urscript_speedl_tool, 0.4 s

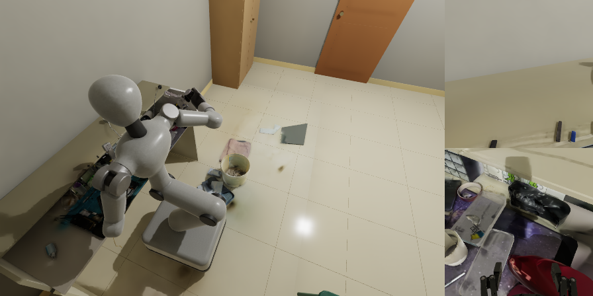R -433 1077 1293, -80 59 -10, -13 -1 99, 69. L -791 1087 873, -85 15 50, 52 10 85, 9. Camera 1236, 0 75 66, 100 0 0

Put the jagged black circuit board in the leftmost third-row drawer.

speedl(in_tool([0.000, 0.000, 0.000, 0.00, 0.00, 0.00]), a=5) # right
rq_move(0) # right
speedl(in_tool([-0.009, -0.008, 0.005, 0.03, -0.01, -0.27]), a=5) # left
rq_move(236) # left
